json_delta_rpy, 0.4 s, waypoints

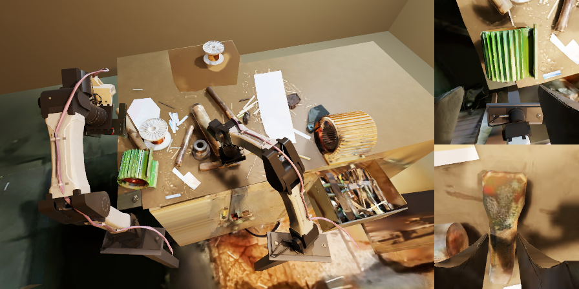R 329 -31 182, 11 -18 -98, -96 -27 -6, 32. L 275 358 455, 45 0 -89, 1 -100 1, 87. Camera -149 -11 1064, 54 2 -84, 4 -100 0

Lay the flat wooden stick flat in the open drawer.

{"right": {"position": {"x": -1.9, "y": -0.1, "z": 59.3}, "rotation": {"roll": 0.4, "pitch": -0.2, "yaw": 2.5}, "grip": 0.00}, "left": {"position": {"x": 0.1, "y": 0.0, "z": 0.2}, "rotation": {"roll": 0.0, "pitch": -0.1, "yaw": 0.0}}}
